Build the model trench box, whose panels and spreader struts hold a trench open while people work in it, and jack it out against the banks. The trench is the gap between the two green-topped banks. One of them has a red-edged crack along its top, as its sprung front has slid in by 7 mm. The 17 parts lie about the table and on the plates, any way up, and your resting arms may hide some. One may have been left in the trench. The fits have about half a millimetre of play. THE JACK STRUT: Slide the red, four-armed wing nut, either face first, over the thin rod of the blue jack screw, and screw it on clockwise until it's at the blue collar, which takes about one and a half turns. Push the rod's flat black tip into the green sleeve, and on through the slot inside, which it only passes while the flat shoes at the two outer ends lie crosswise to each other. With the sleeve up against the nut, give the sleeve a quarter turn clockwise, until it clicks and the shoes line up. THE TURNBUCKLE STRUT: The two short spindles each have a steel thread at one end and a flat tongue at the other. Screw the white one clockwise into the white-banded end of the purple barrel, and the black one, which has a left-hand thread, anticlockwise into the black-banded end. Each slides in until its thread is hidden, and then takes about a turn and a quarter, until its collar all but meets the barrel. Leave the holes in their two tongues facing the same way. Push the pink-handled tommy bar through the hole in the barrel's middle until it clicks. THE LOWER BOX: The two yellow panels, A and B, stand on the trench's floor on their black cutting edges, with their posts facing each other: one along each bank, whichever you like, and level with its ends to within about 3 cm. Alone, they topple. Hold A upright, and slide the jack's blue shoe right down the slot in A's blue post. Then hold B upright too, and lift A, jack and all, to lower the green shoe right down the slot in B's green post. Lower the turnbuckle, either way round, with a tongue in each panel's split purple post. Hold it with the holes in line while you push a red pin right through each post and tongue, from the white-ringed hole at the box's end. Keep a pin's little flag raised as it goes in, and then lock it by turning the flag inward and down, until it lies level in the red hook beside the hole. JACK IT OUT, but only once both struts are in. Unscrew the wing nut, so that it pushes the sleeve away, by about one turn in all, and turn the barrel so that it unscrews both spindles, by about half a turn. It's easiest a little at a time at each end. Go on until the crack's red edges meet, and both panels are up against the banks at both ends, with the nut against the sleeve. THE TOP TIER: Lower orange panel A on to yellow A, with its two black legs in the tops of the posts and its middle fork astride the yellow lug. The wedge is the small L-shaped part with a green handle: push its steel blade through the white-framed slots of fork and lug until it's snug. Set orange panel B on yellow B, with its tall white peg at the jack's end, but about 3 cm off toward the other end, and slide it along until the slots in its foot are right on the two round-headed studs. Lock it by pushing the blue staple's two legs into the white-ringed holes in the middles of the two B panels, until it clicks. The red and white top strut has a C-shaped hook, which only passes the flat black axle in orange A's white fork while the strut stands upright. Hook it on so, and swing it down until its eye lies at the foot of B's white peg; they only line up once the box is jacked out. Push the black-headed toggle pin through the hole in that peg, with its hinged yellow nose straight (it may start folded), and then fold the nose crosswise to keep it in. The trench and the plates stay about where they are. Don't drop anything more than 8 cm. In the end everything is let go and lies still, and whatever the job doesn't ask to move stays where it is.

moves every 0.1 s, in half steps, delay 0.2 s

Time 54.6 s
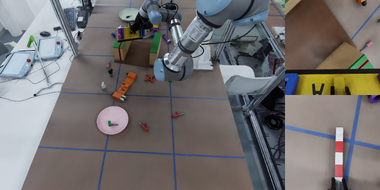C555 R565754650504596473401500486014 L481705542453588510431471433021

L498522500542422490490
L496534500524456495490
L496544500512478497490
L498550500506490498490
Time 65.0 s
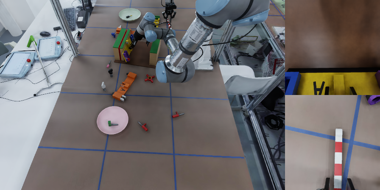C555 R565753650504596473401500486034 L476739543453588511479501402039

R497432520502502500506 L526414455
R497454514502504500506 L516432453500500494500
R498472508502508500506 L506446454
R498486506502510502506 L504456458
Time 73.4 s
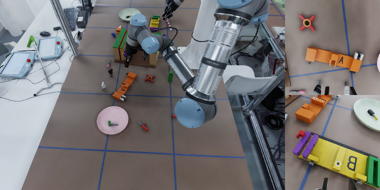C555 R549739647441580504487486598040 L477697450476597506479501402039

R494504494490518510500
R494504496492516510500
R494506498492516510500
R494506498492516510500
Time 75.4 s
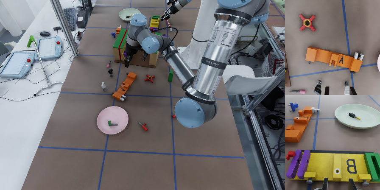C555 R546741646430570511515500599040 L477697450476597506479501402039

hold
R492508500
R484518503
R478524503
R474528503
R472528503
R476524503
R478522503
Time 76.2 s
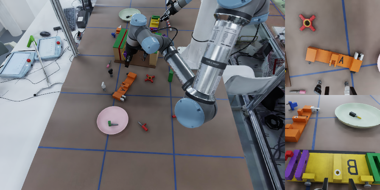C555 R544743646430570511515500599040 L477697450476597506479501402039

R480520503
R480518503
R482518503
R482516503
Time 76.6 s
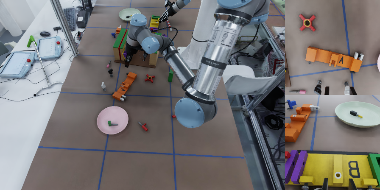C555 R541746647430570511515500599040 L477697450476597506479501402039

R484514503
R486512503
R486512503
R490510502
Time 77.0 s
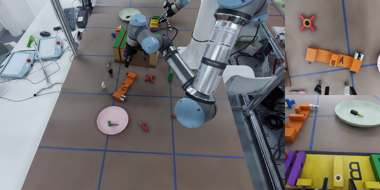C555 R539748647430570511515500599040 L477697450476597506479501402039

R490508502
R492508502
R492506502
R492506500
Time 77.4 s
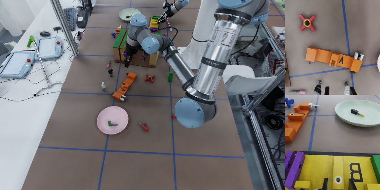C555 R538750647430570511515500599040 L477697450476597506479501402039

R492506500
R492506500
R492506500
R494506500
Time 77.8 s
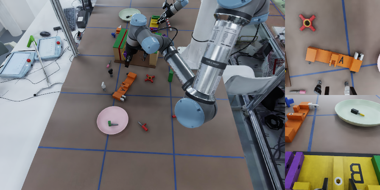C555 R537750648430570511515500599040 L477697450476597506479501402039

R494504500
R494504500
R494504502
R494504502
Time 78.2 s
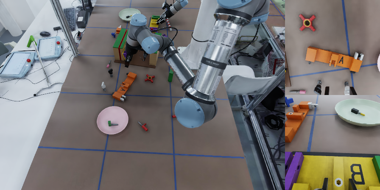C555 R536751648430570511515500599040 L477697450476597506479501402039

R494504502
R496504500
R496504500
R496504500
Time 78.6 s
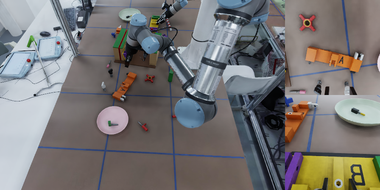C555 R535752648430570511515500599040 L477697450476597506479501402039

R496502500
hold
R498500500500500498460
R498500500500500498460
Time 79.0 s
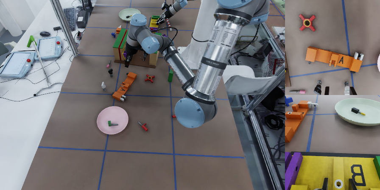C555 R535752648430570511515500599040 L477697450476597506479501402039

R498500500500500498460
hold
R500500500500500500471
R500500500500500500479
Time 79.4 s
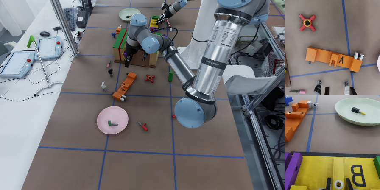C555 R535752648430571511515500599029 L477697450476597506479501402039

R500500500500500500479
R500500500500500500480
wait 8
R500490500 L500500500488540503500
R500480500 L500500500478580505500
R500468500 L500500500474596505500
R500458502 L500500502474596505500
